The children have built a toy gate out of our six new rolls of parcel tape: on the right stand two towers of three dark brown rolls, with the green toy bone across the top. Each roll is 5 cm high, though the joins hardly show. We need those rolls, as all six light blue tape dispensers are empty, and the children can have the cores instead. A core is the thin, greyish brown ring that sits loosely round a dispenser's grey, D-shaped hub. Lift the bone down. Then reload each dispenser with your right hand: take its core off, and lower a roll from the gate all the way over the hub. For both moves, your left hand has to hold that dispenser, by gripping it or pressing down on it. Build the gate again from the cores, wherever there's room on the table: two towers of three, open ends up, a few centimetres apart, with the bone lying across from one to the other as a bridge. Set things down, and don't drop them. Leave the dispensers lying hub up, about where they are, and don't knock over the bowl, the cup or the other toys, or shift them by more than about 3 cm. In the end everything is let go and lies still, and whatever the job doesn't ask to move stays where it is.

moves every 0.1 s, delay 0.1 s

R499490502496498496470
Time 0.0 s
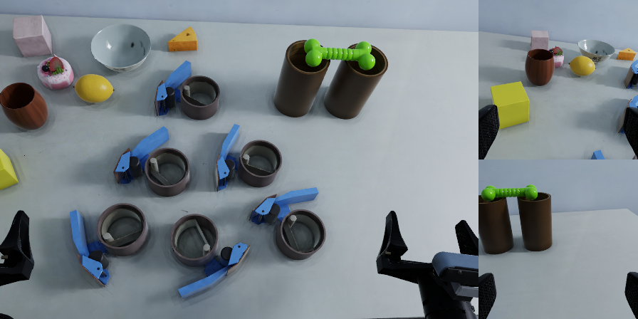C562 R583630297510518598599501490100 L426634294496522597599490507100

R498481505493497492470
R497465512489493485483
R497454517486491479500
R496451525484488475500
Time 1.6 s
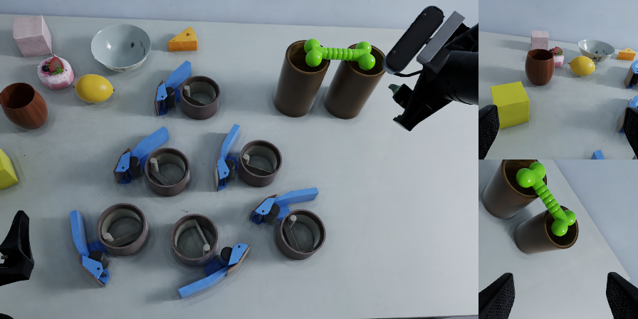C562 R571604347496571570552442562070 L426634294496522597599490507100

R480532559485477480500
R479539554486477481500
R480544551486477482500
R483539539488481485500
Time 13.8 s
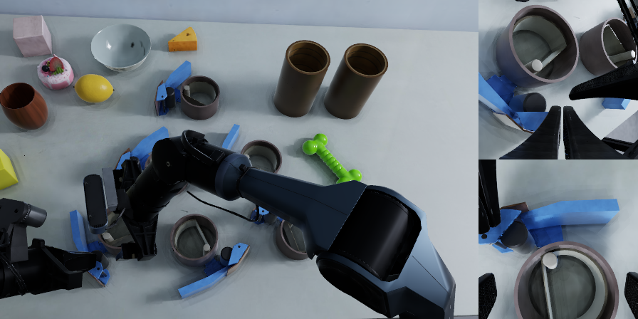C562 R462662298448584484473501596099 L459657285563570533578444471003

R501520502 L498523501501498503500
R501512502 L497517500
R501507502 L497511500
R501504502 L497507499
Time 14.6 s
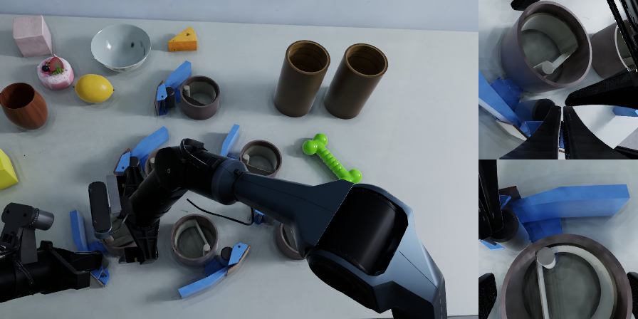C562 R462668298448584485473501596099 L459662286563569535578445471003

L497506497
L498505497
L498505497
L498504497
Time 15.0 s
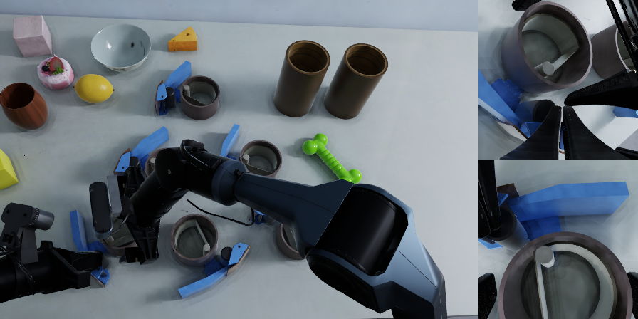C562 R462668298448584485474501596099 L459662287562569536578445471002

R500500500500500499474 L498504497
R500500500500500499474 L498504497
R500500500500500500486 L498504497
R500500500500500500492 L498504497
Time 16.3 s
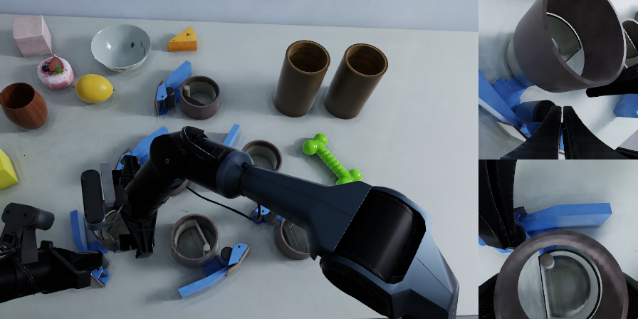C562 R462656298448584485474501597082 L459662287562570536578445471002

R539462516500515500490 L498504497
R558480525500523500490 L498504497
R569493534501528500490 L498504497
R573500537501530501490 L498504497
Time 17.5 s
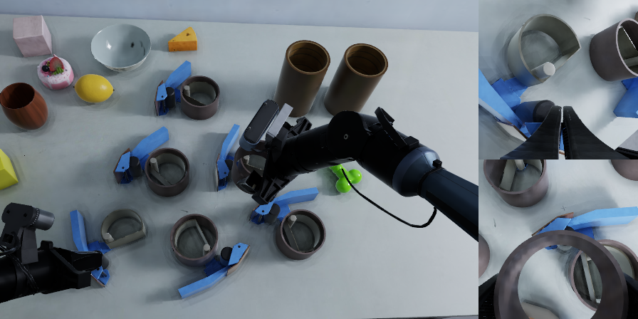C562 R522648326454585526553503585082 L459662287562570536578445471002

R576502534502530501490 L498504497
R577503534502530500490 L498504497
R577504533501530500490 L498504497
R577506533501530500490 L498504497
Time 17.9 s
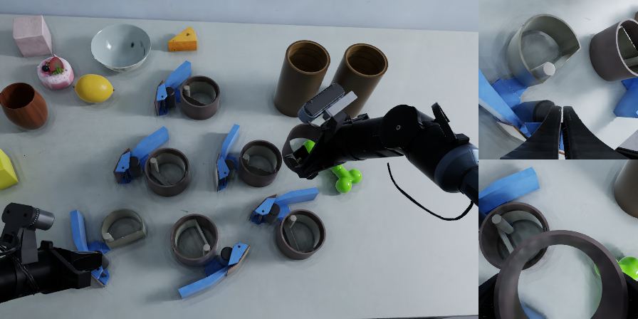C562 R546649338465585540578503562082 L459662287562570536578445471002

R577510533500530500490 L498504497
R577511535501530500490 L498504497
R577510535501530500490 L498504497
R577511535501530499490 L498504497
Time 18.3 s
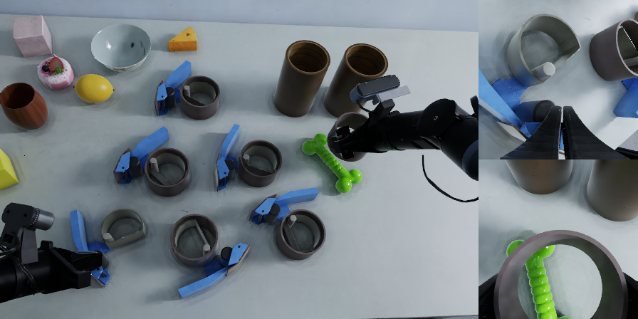C562 R570653348479585548594504533082 L459662287562570536578445471002

R577512534501529499490 L498504497
R578513534501529499490 L498504497
R578514534501529500490 L498504497
R577514533501529500490 L498504497
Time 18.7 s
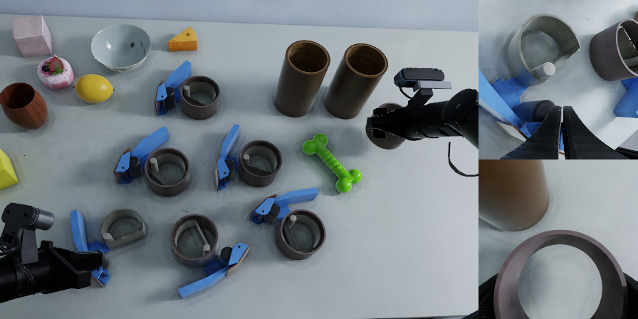C562 R594659360496586550600504501082 L459662287562570536578445471002

R576513532502529499490 L498504497
R563510526502524499490 L498504497
R550507520502519499490 L498504497
R530502512501511499490 L498504497
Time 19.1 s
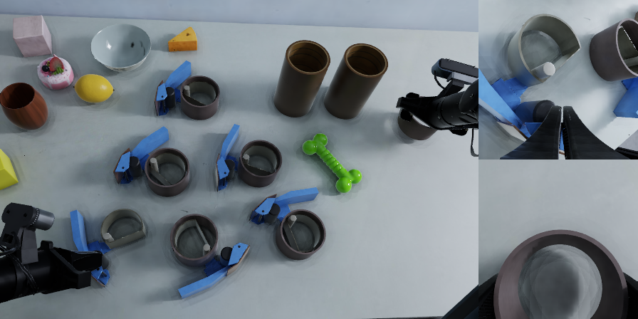C562 R616665369511587549596504471082 L459662287562570536578445471002

R517499506501505499490 L498504497
R508497502 L498504497
R505497500 L498504497
R505497500 L498504497
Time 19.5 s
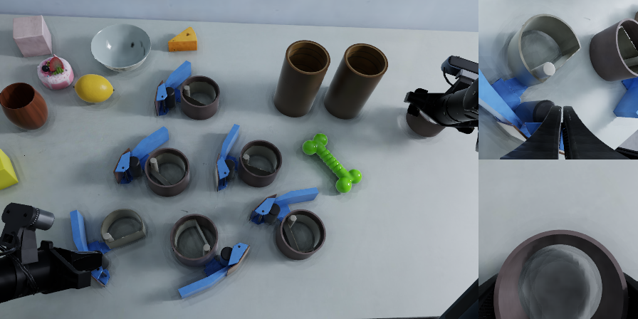C562 R621666371514586548594504465082 L459662287562570536578445471002

R505497500 L498504497
R505497500 L498504497
R503498501 L498504497
R502498501 L498504497
L498504497
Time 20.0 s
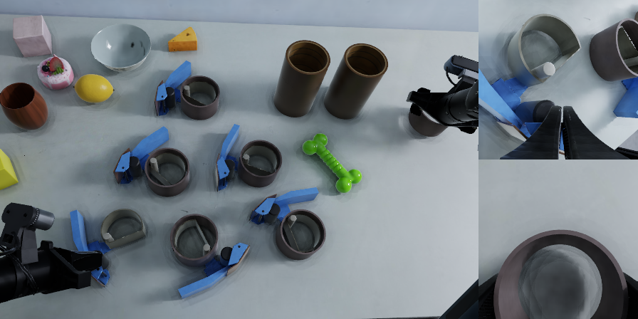C562 R622665372515586549594504465082 L459662287562570536578445471002

L498504497
L498504497
L498504497
R499503499 L498504497
R498506499 L498504497
R498507499 L498504497
R498509499 L498504497
R498512499 L498504497
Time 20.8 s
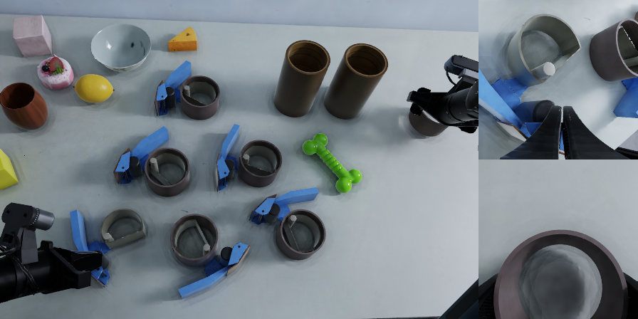C562 R622666372515586549594504465082 L459662287562570536578445471002

R498511499 L498504497
R498511500 L498504497
R498512500 L498504497
R498511500 L498504497
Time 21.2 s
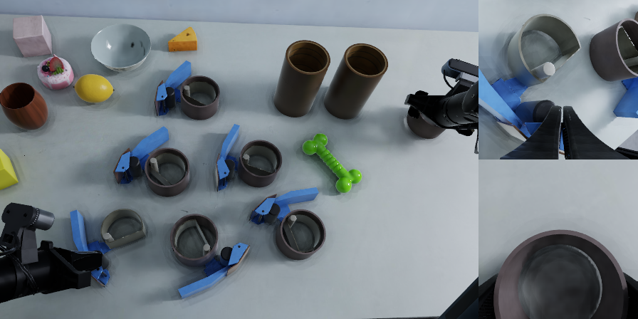C562 R622668372515586549594503465082 L459662287562570536578445471002

R498511499 L498504497
R500500500 L498504497
L498504497
L498504497
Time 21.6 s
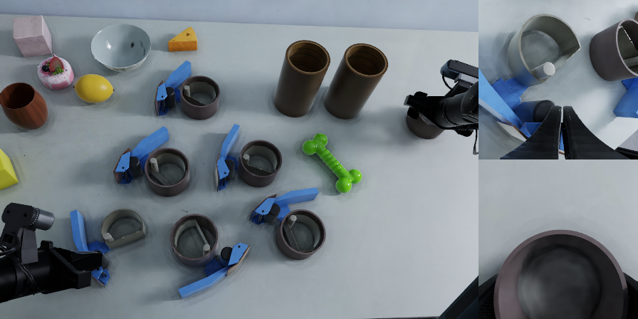C562 R622669372515586549594503465082 L459662287562570536578445471002

L498504497
R500501500500500500519 L498504497
R500501500500501500519 L498504497
R499501500500501500513 L498504497
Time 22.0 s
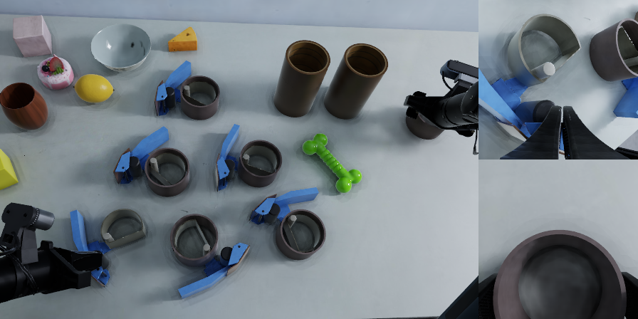C562 R622669372515586549594503465092 L459662287562570536578445471002

L498504497
L498504497
L498504497
R500488500 L498504497
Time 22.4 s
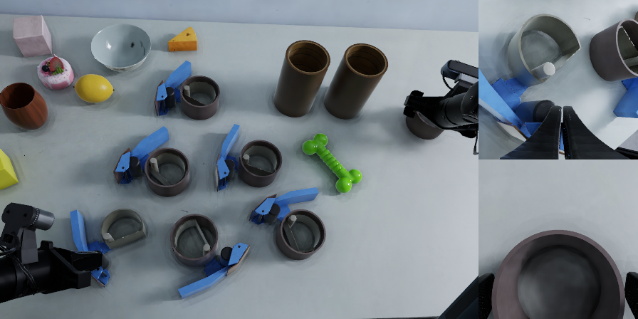C562 R622669372516586549593503465099 L459662287562570536578445471002

R500474499 L498504497
R498457499 L498504497
R496443500501499500500 L498504497
R482436502501497500500 L498504497
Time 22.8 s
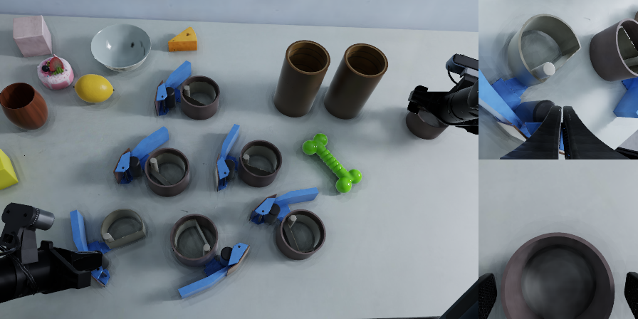C562 R623662371515587548593503464099 L459662287562570536578445471002

R466436503501495500500 L498504497
R449439504500493500500 L498504497
R440442505500492500500 L498504497
R433454506499491500500 L498504497
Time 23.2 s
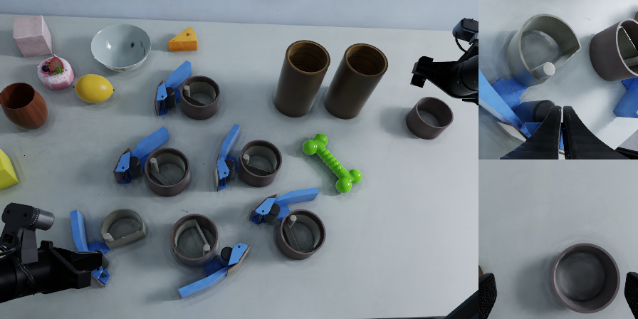C562 R612643373513586549595503470099 L459662287562570536578445471002

R428465506499490500500 L498504497
R423479506499490500500 L498504497
R421488506500490500500 L498504497
R421492507500490500500 L498504497
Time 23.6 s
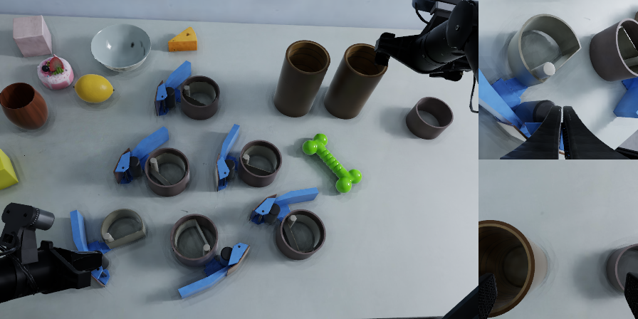C562 R588633376507587549598503481099 L459662287562570536578445471002

R421494508500490500500 L498504497
R423497508499490500500 L498504497
R424500507499490500500 L498504497
R439500505499492500500 L498504497
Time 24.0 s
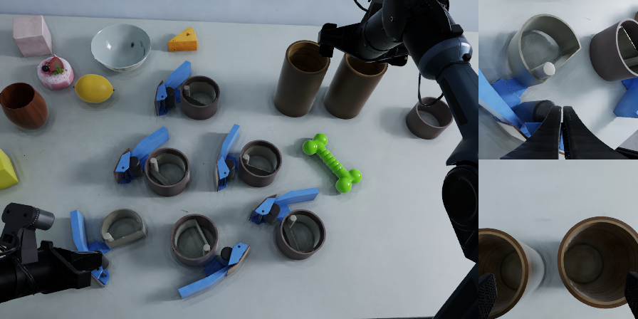C562 R562631379501586550600503493099 L459662287562570536578445471002

R453500504499494499500 L498504497
R474499502499497499500 L498504497
R489499500 L498504497
R498499499 L498504497
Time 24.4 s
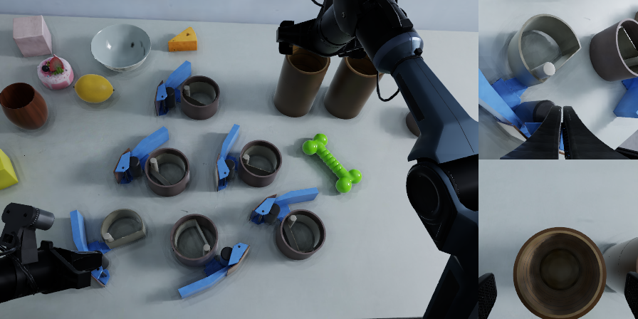C562 R546632380498587550600502500099 L459662287562570536578445471002

L498504497
L498504497
L498504497
L498504497
L498504497
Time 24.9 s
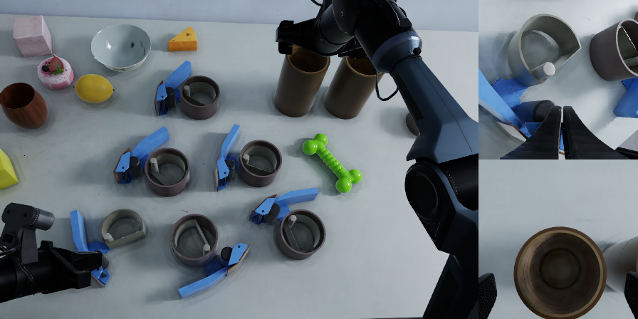C562 R547631380499587549600502500099 L459662287562570536578445471002

L498504497
L498504497
R499508505 L498504497
R499516510 L498504497
R499523511 L498504497
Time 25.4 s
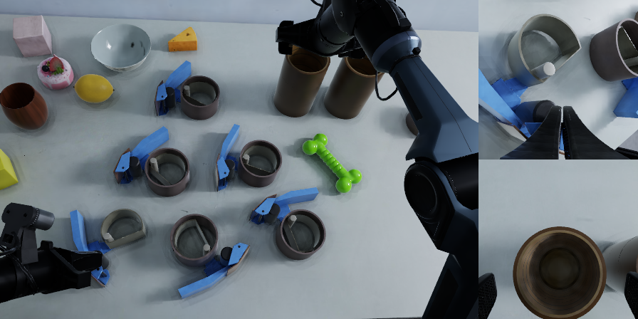C562 R547633380499587549600502499099 L459662287562570536578445471002

R498525510 L498504497
R498524506 L498504497
R499524503 L498504497
R500521502 L498504497
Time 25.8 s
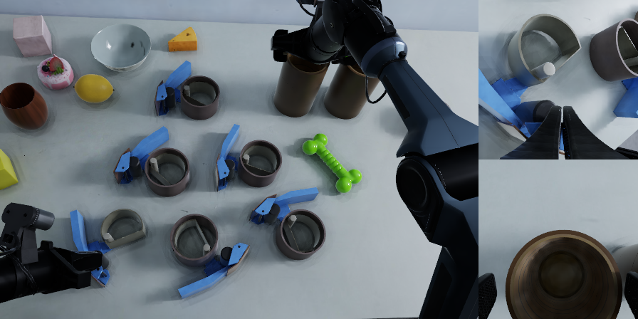C562 R546640382499587549600502500099 L459662287562570536578445471002

R500517502 L498504497
R500511501 L498504497
R500506501 L498504497
R500503501501500500479 L498504497
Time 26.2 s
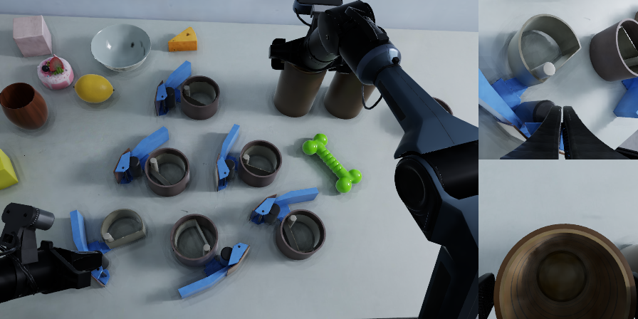C562 R546645383499587549600502500099 L459662287562570536578445471002

R500502501501500500479 L498504497
R500503501501500501489 L498504497
R500503500500500501491 L498504497
R500502500500500500491 L498504497
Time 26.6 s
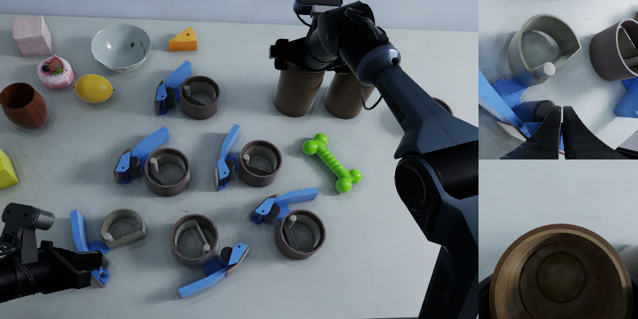C562 R546645383499587549600501499088 L459662287562570536578445471002

R500502500500500500491 L498504497
R500488500 L498504497
R500474499 L498504497
R488470487500492500490 L498504497
R475468476501485500490 L498504497
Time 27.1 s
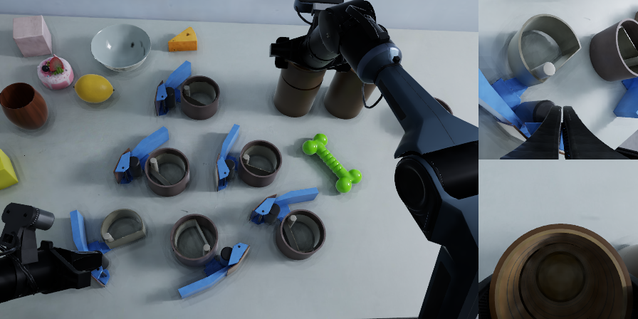C562 R546643383499587549600501499088 L459662287562570536578445471002

R461479463502476500490 L498504497
R449489454503470501490 L498504497
R443496452503467501490 L498504497
R442498453504466502490 L498504497
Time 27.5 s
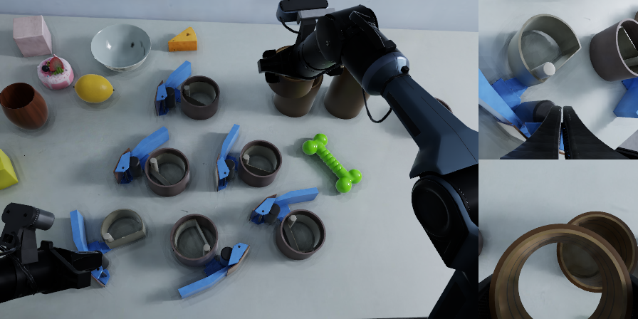C562 R535639370488587547597501524088 L459662287562570536578445471002

R443498453504466502490 L498504497
R444497453504467502490 L498504497
R443497452504467502490 L498504497
R443497452504467502490 L498504497
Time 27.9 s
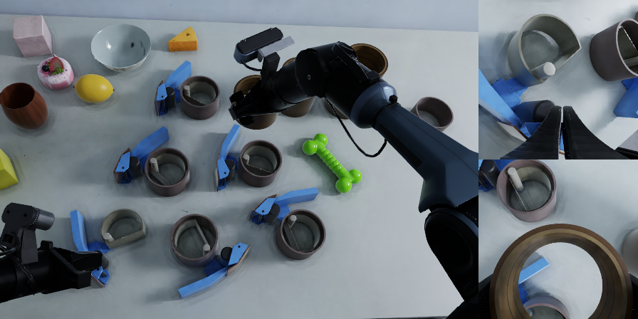C562 R517642354470587540582502558088 L459662287562570536578445471002

R444497451504466503490 L498504497
R444498451504466503490 L498504497
R444498451503467503490 L498504497
R444498450503467503490 L498504497
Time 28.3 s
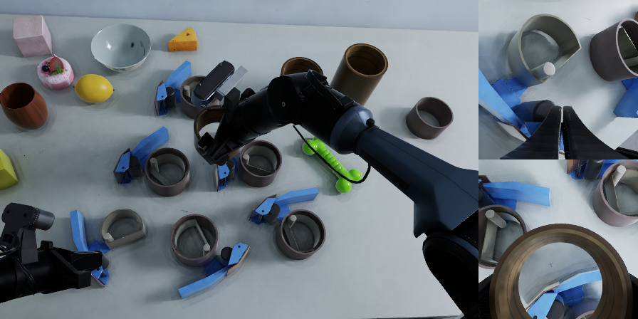C562 R500645337456586527555502583088 L459662287562570536578445471002

R444499449502467503490 L498504497
R445504448501466502490 L498504497
R445505447500466502490 L498504497
R445503447500466502490 L498504497
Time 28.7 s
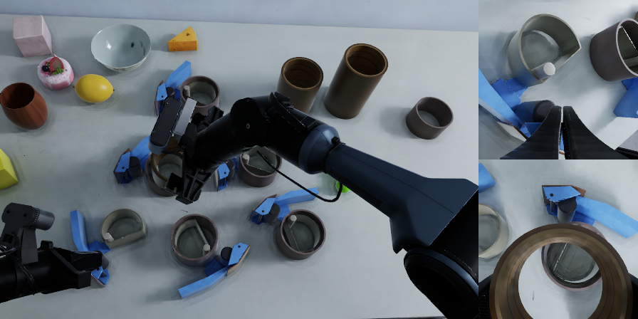C562 R483647320447584512522500598088 L459662287562570536578445471002

R446501448500466503490 L498504497
R447501448499467503490 L498504497
R459505459499474502490 L498504497
R470509469499481502490 L498504497
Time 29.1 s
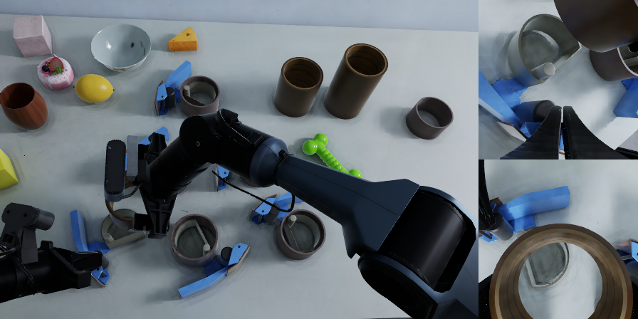C562 R467651304445583492487501599088 L459662287562570536578445471002

R483505481499489502490 L498504497
R491498490499494502490 L498504497
R494493495499497502490 L498504497
R495490496499498502490 L498504497
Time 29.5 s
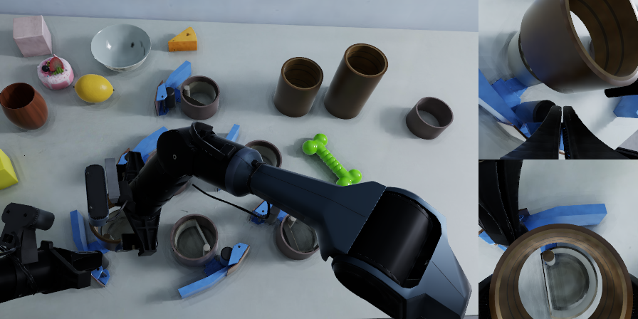C562 R463655299447583486476501597088 L459662287562570536578445471002

R495491496499498502490 L498504497
R495491495499498502490 L498504497
R496493496 L498504497
R498495497 L498504497
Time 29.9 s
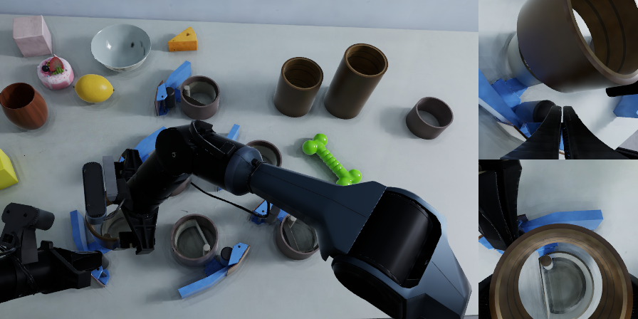C562 R462653299445583486476500597088 L459662287562570536578445471002

R500497498 L498504497
L498504497
L498504497
L498504497
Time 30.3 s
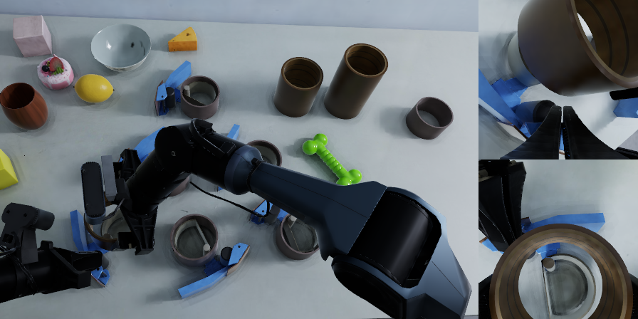C562 R462653298445582485475501597088 L459662287562570536578445471002

R501503501 L498504497
R503507501501499500490 L498504497
R503511501 L498504497
R504514500 L498504497
R504513502 L498504497
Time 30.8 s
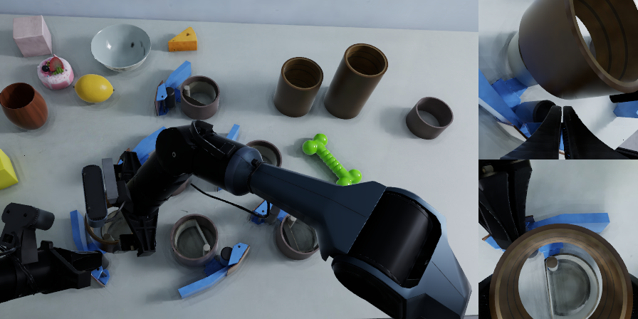C562 R462654298445582484473501596088 L459662287562570536578445471002

R504512504 L498504497
R505511505 L498504497
R506511506 L498504497
R506514505 L498504497
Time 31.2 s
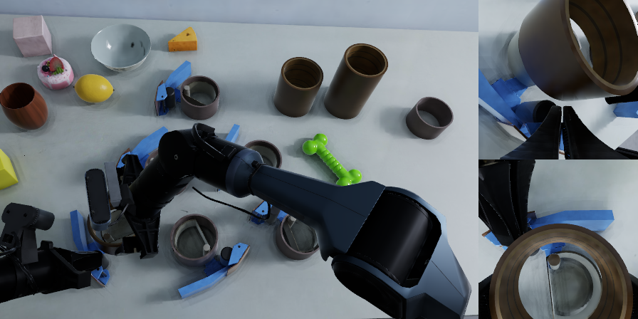C562 R463655297445582483472500596088 L459662287562570536578445471002

R504517505 L498504497
R502523503500502498490 L498504497
R500527502500502497490 L498504497
R499527502500502496490 L498504497
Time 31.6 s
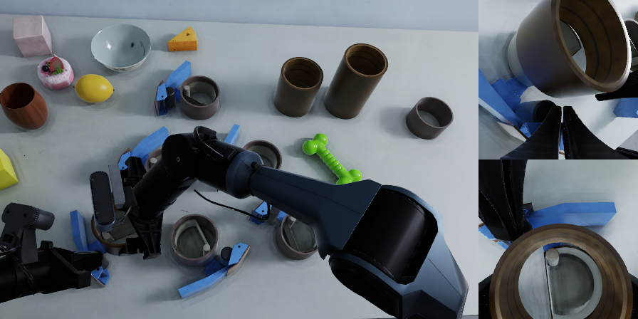C562 R463658298445582484472500596088 L459662287562570536578445471002

R499529501500501495490 L498504497
R499530500500501495490 L498504497
R499523500501500496490 L498504497
R499513501 L498503497
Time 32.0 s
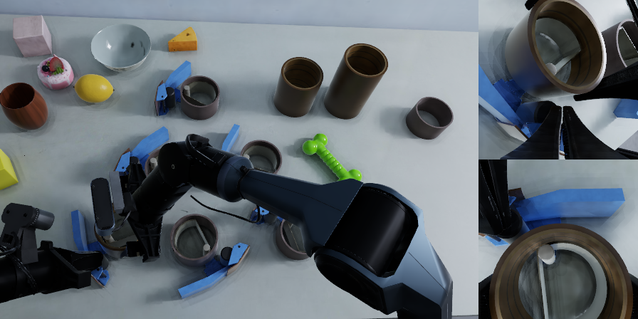C562 R463665298448584484473502596088 L459662287562570536578445472002

R500508502 L498503497
R500505502 L498503498
R500504502 L498503497
R500504502 L498503497
R500504502 L498503497
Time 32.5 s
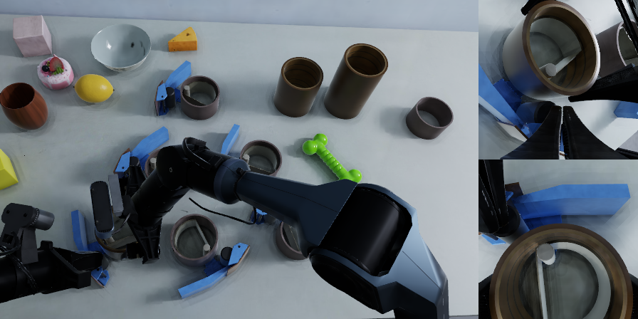C562 R463667298449584484473501596088 L459662287562570536578445472002

R500503502 L499503497
R500502502 L499503497
L498503498
L498503497
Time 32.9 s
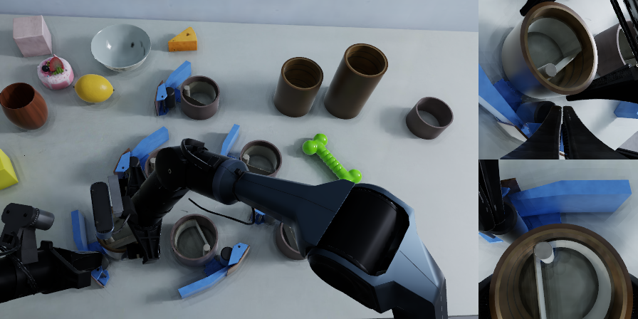C562 R463668298449585485473501596088 L459662287562570536578445472002

L498503497
L498503497
R500500500500501500514 L499503497
R500500500500501500512 L499503497
R500500500500500500509 L498503497
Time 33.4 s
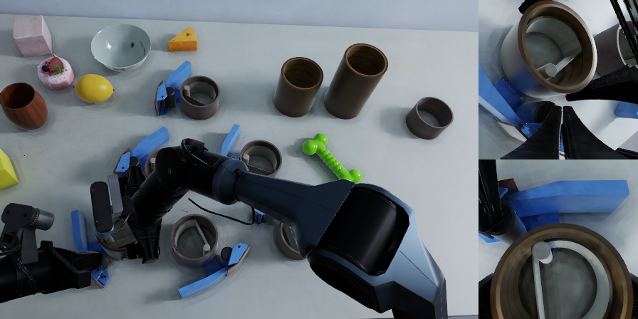C562 R462668299449585485474501596094 L459662287562570536578445472002

L498503497
L498503497
L499503497
R501487498 L499491497
R501473498 L498478497
R502457500499501500500 L499465502499503501500
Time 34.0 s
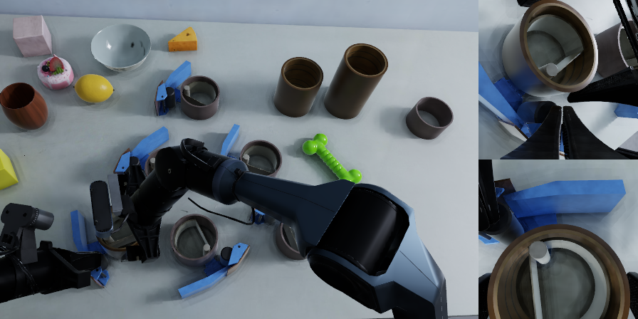C562 R462667299449585486474500597099 L458662286561571536579446473002

R504445501499502500500 L502452510501505500500
R515457517500512499500 L506463534506511501500
R526473531500521499500 L508480553510517503500
R535489545499529498500 L508493568515521504500
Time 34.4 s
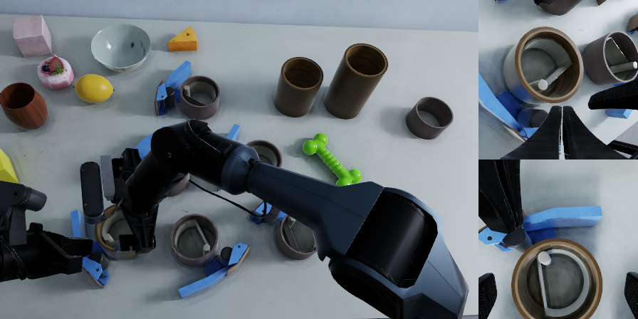C562 R463653301448585489479501598099 L458653291560573532580450467002

R538498551499532498500 L507498578518521504500
R538501552499532499500 L508498579518521502500
R537501550500532499500 L509497576518521500500
R531500541500526499500 L508496562515517499500
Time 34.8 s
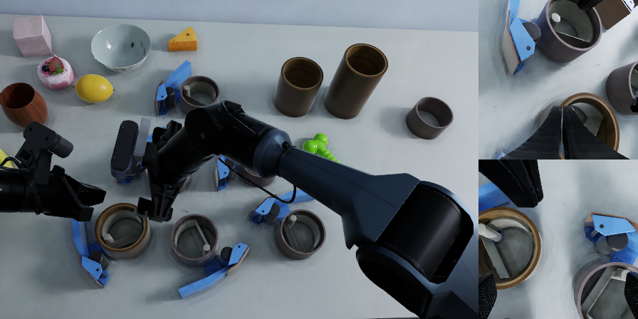C562 R474652317450586505513502599099 L458656314562573528572461443002

R525500533500521499500 L508494548512513498500
R515499519500512500500 L508491527507508497500
R509499510500506500500 L508489513504505496500
R505499504 L508488505503503495500
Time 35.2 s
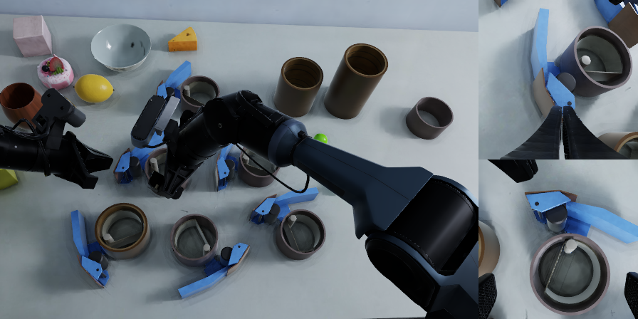C562 R480652327453587515533502594099 L458658328564572528565469431002

R504499502 L508488503502503495500
R503499502 L507488504502503495500
R503498502 L507488503501502496500
R503499502 L505490503501501497500
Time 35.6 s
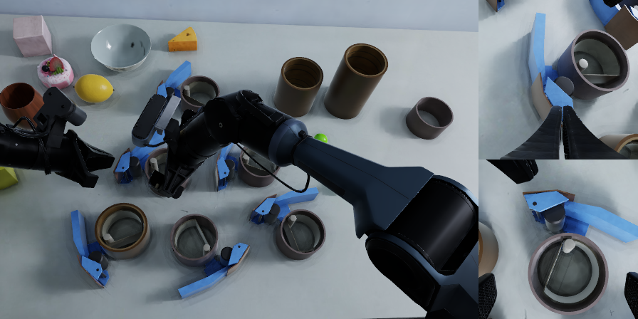C562 R481652327453587515534502594099 L459657329566570527563468429002

R502499502 L503493502
L502496501
L501497501
L501498500
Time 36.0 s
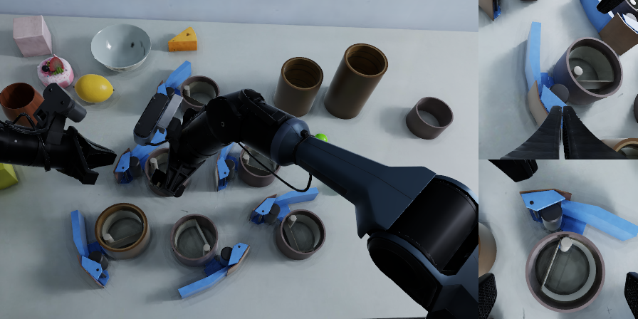C562 R481652328453587516535502594099 L460655329567569527562467429002

hold
hold
hold
hold
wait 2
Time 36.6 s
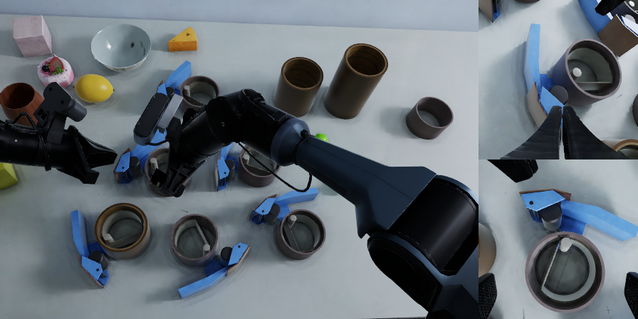C562 R481652328453587516535502594099 L460655329567569527562467429002

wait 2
R496510503 L505505503
R492519506 L512510506
R492528507 L512514506
R492534505 L508517506
R494533503 L502519505
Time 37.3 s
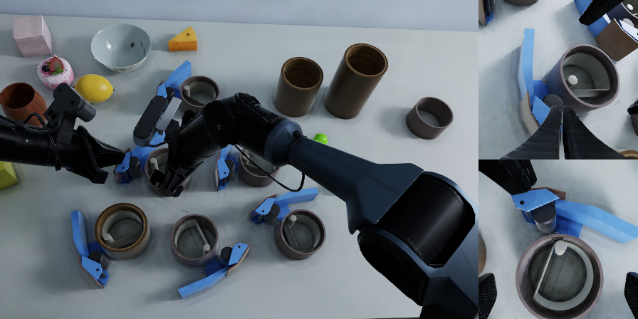C562 R480657330454587517535501594099 L464656330568568527562467429002

R496533500 L500520503
R497528498 L499522501
R498524498 L499523499
R498516498 L499518499
